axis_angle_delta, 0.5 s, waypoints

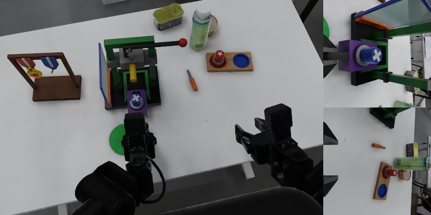R 376 -236 117, 75 14 -65, 18 -98 0, 49. L 451 47 48, 81 -6 -58, -7 -100 0, 12. Camera 136 32 900, 39 -6 -92, -16 -99 0

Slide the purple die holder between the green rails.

right position: 0.0 0.0 0.0; gripper: 5.0
left position: 4.3 -0.2 0.1; rotation: 0.24 -0.61 0.75 0.3; gripper: 0.0
